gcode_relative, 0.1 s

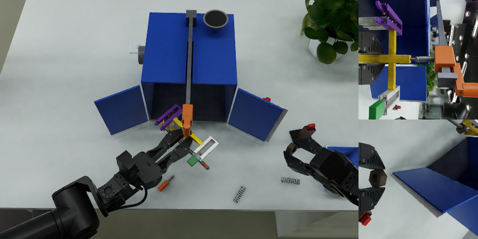R 461 -291 114, 65 33 -68, 70 -62 37, 33. L 492 -2 136, 70 -71 -7, -71 -70 -1, 14. Camera 159 4 871, 46 2 -89, 1 -100 -1

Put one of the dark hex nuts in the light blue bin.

T1 G91 G1 X-2.7 Y-22.6 Z-1.5 A-1.6 B0.3 C0.0 S0.0
T2 G91 G1 X0.0 Y0.0 Z0.0 A0.0 B0.0 C0.0 S0.0
